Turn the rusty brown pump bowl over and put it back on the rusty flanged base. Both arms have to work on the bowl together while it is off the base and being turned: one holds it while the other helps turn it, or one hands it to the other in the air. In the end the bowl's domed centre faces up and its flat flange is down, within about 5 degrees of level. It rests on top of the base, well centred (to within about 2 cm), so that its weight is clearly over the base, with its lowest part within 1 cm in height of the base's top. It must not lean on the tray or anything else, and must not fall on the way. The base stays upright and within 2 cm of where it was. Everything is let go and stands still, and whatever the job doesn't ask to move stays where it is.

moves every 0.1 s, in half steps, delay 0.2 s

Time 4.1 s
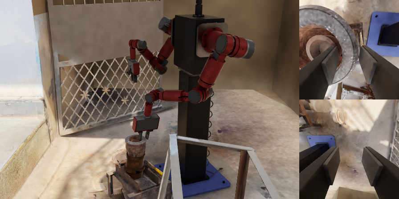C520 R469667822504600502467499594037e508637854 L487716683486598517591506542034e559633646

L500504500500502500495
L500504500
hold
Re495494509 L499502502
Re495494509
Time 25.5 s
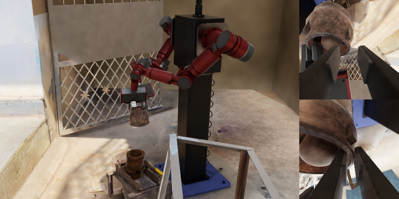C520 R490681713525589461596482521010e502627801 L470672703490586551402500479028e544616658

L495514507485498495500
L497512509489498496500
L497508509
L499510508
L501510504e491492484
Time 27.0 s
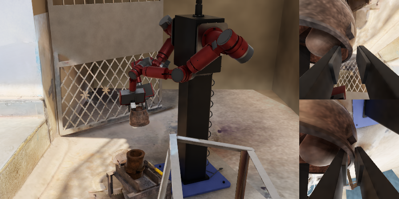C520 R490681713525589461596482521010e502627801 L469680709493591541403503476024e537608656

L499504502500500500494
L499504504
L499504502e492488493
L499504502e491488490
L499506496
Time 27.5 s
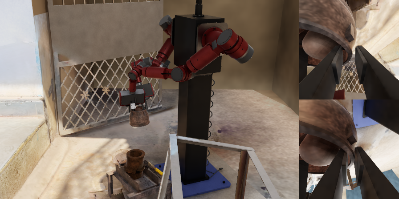C520 R490681713525589461596482521010e502627801 L469681710493591541403503476020e536607656

hold
L500504500
L499504502
L499504502
hold
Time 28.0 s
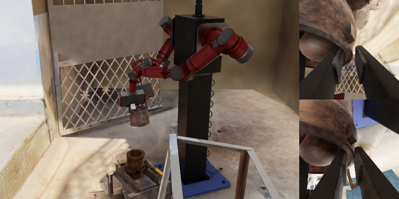C520 R490681713525589461596482521010e502627801 L469682710493591540403503476019e535606655

L500500500500500500490e493490495
L499500502500500500490e493490495
L499502496
hold
hold
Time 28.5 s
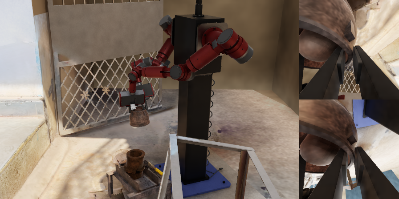C520 R490681713525589461596482522010e502627801 L469682710493591540403503476012e535604655

L500500500500500500489
L500500500500500500489
L500500500501500498490
hold
hold
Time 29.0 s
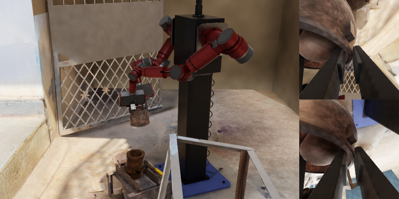C520 R490681713525589461596482522010e502627801 L469682710493591541403503477012e535604655

hold
hold
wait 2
R500500500501500498514
R500500500501500498510
L499498502499502502491
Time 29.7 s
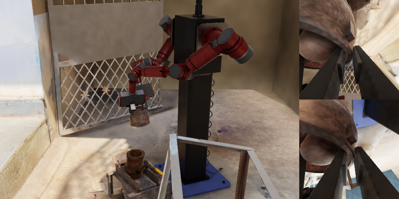C520 R490681713525589461596482521014e502627801 L469682710493591541403504476011e534603655

L499498502499500502491
L501500503500500500491
hold
hold
hold
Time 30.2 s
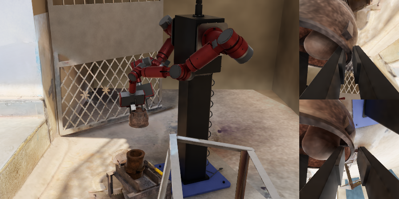C520 R490681713526589461596482521020e502627801 L469683710493591540403503476011e534604655

hold
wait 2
R496484505e495498502
R485444518e480492510
R471402534499502497500e463486514
R462386548e457482519
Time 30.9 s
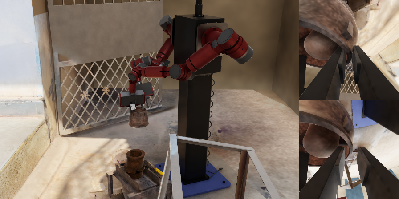C520 R490677714526589462596481522020e500627801 L469682710493591540403503477011e534604655

R464396549499500504500e460480516
R475432534e473486510
R489474513e488494504
R497496501
hold
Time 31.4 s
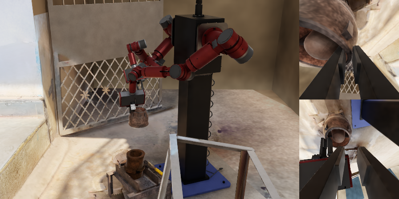C520 R483654725526588461596481522020e492623805 L469682710493591540403503477011e534604655

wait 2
L498508495500494500491e504510495
L492528476503482499491e515532486
L489552447505466498491e530558475
L490572420505452498491e546578466
L497588390501444496491e560584464
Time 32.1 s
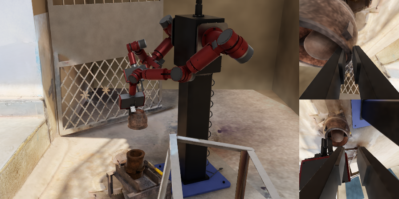C520 R483654725526588461596482521020e492623805 L467686706489591540406504466010e537608653

L507592373499442496491e566578469
L517584370496446499491e570570472
L522568385494456498491e559554478
L520542426496474499491e536530487
L509516474500492500491e515512495
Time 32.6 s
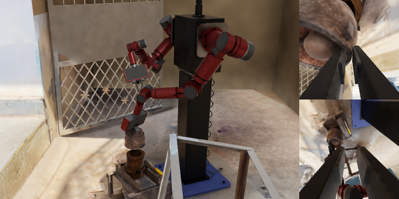C520 R483654725526588461596482521020e492623805 L467707675472591529435504424010e552627645

L501504496
hold
hold
hold
hold
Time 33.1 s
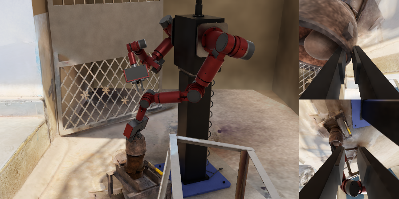C520 R483654725526588461596482521020e492623805 L469711669470592526440504420010e556631644

L500502500
L500506500
L500508500
L500504500e497496531
L500504500e497494537
L500504511503498499491
L499504502
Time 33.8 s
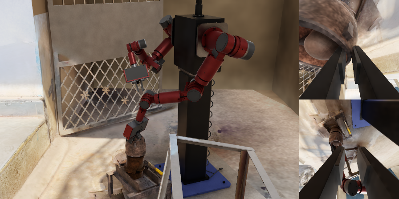C520 R483654725526588461596482521020e492623805 L469713668470592526440503420010e556630647

L500504500
L500506500
L500504500e495492520
L500502500e494492521
L499502508
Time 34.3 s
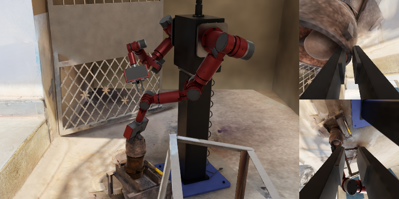C520 R483654725526588461596482521020e492623805 L469714668470592526440503420010e555630649

L499504502
L500504500498500499491
L500504500
L500504500
hold
